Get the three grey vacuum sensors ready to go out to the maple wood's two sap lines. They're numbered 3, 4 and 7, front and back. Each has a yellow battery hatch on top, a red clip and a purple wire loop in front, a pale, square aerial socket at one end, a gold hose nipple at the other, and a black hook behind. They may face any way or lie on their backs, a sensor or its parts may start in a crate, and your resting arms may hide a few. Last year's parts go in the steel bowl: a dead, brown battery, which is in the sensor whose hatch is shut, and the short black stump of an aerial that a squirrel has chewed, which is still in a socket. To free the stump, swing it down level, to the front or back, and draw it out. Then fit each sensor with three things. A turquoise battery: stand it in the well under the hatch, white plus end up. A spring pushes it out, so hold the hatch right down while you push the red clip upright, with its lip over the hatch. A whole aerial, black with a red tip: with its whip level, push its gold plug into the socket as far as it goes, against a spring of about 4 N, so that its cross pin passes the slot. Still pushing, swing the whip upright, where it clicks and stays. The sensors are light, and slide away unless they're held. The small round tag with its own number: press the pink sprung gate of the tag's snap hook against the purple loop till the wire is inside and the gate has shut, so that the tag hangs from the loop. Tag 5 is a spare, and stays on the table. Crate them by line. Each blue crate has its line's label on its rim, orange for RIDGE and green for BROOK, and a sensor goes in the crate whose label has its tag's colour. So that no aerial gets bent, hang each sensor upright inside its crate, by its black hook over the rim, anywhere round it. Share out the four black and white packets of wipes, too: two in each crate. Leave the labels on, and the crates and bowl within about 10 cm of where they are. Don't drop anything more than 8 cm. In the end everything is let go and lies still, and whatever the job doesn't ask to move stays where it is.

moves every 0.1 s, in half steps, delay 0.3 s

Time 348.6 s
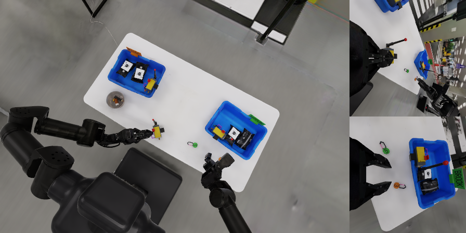C580 R553769235526592529568504427051e558661147 L462755273582554516520499402000e338674274

R523504498498508501500
R519504496497506500500
R520506497499508498500
R522506499500510500500
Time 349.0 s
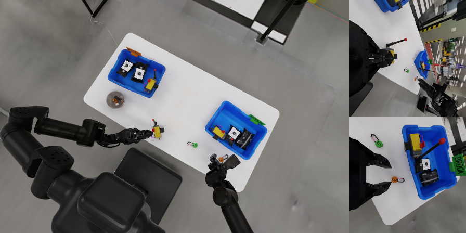C580 R560771232528593523560502420051e558662148 L462755273582554516520499402000e338674274

R516506495498508501500
R516504498
R514504499499504498500
R513504500498506501500
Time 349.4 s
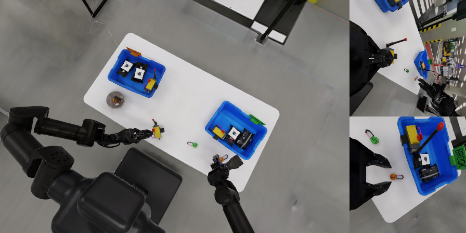C580 R563773230529594520556501417051e558662148 L462755273582554516520499402000e338674274

R512504499498506501500
R511500502
R505498504
R502496503
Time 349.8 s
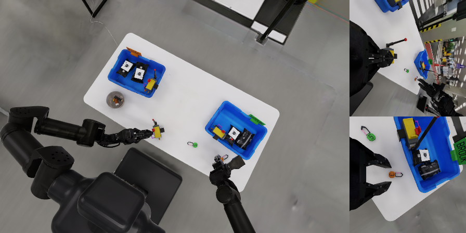C580 R566774229529594517553500415051e558662149 L462755273582554516520499402000e338674274

R502496503
R502496503
R502498503
hold
hold
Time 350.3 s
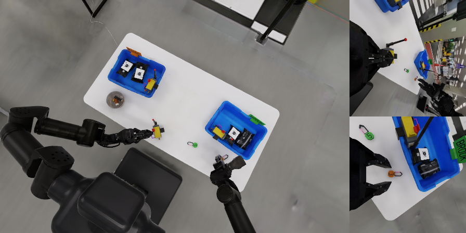C580 R566774229529594517552499415051e558662149 L462755273582554516520499402000e338674274

hold
R504514505 L512510503
R507528510 L525520506501498502500
R502524503 L518516507
R502524499 L518512507
R502524503 L519516508
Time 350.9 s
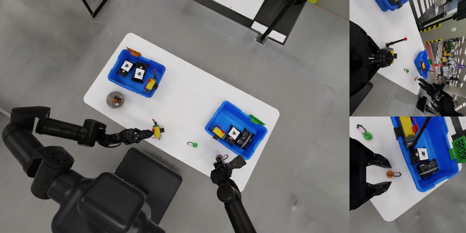C580 R567775231530594517552500414051e558663150 L463757273582554517520499402000e339676274

R500524503 L518512507
R503518500 L512510506
R500518500 L507510502
R499518498 L501510502
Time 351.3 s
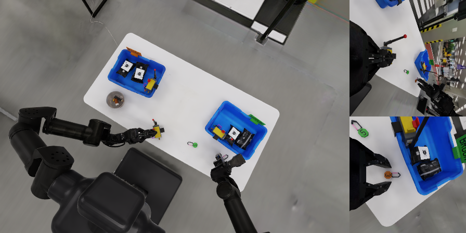C580 R568779232529594517552500414051e558666153 L467760274582555518521500402000e342680275

R498516497 L500510500
R499510496 L500512497
R499506498 L499514496
R496504498 L496510495
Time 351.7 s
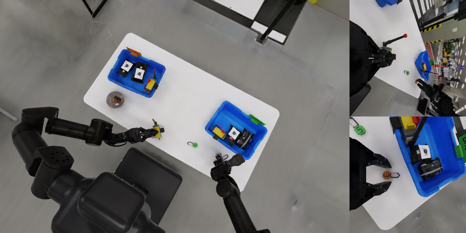C580 R569782232530594517551500414051e558667154 L469761275582555518521500402000e344682275

R496504498500500500460 L495510496
R496504498500500500460 L494510495
R495504496500500500460 L494510495
R496504498500500500470 L494510495
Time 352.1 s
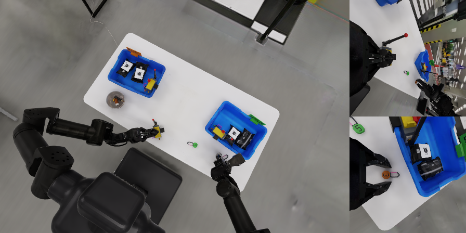C580 R569783232530594517551500414046e558667155 L469762275582554518521500402000e344683274

R496504498500498500470 L494510495
R496504498500500500470 L494508495
R496502498 L495508496
R496502498 L495508496
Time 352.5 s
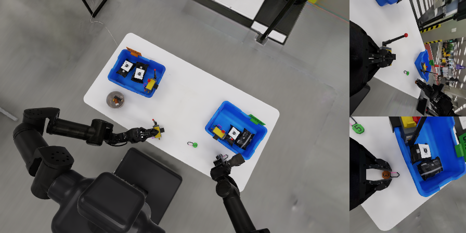C580 R569783232530594518551500414031e558668155 L469762275582554518521500402000e344683274

R498504497 L495508496
R498502497 L495508496
R498502497 L495508496
R498502497 L495508496
R498502497 L495508496
R498502497 L495508496
R498502497 L495508496
R498502497 L495508496
R498502497 L495508496
R498502497 L495508496
R498502497 L495508496
R494472499500498503490 L495508496
R492440499 L495508496
R480438513506492511490 L495508496
R454456522511486522490 L495508496
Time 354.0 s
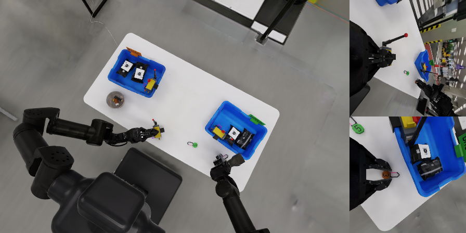C580 R568783232529594517552500414031e558667154 L469762275582554518521500402000e344683274

R445470516511486524490 L495508496
R448472517510486523490 L495508496
R445476516510484523490 L495508496
R445478516511486524490 L495508496
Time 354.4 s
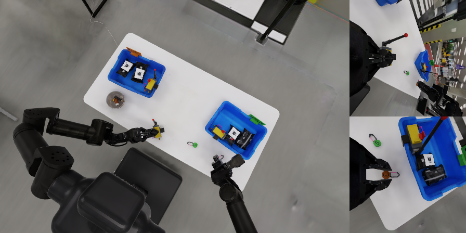C580 R559775232515596521557509418031e558662149 L469762275582554518521500402000e344683274

R446480515510486523490 L495508496
R449482516510486523490 L495508496
R445484516510486523490 L495508496
R445486516510486523490 L495508496
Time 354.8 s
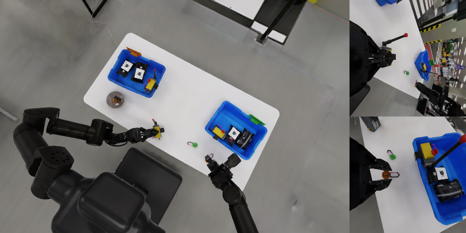C580 R544772234493596527563525427031e558660148 L469762275582554518521500402000e344683274

R442488516511484524490 L495508496
R446490515510486523490 L495508496
R445492514510486523490 L495508496
R441492512508484524490 L495508496
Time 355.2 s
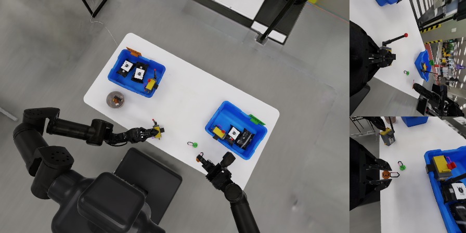C580 R530769235471591531564542436031e558661149 L469762275582554518521500402000e344683274

R443496510508484524490 L495508496
R442496513508486524490 L495508496
R443498510507486522490e504512542 L495508496
R441496512510484523490e504514545 L495508496
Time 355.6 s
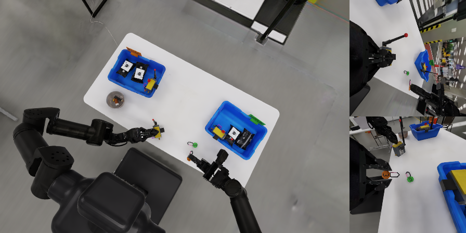C580 R515768237451581532561558447031e559664154 L469762275582554518521500402000e344683274

R445496514510484523490 L495508496
R444498515508486524490 L495508496
R441500514508486524490 L495508496
R441500514508484524490 L495508496
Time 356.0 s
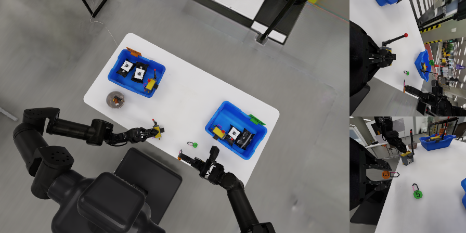C580 R501767239432568529554573458031e559668162 L469762275582554518521500402000e344683274

R442502516508484524490 L495508496
R443502518508486524490 L495508496
R443504518507486522490 L495508496
R442504519507486522490 L495508496
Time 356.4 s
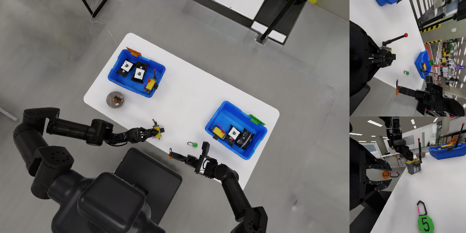C580 R486766241417551524543585468031e557675173 L469762275582554518521500402000e344683274

R442504523508486524490 L495508496
R445506524508484524490 L495508496
R472506519507492512490e473518548 L495508496
R489514528502498503490 L495508496
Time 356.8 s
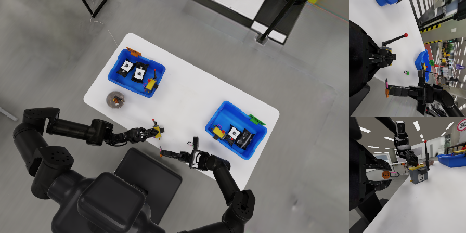C580 R472766244407533516529593477031e552683185 L469762275582554518521500402000e344683274

R496520538 L495508496
R490514543504498502490 L495508496
R500514533 L495508496
R502514526 L495508496
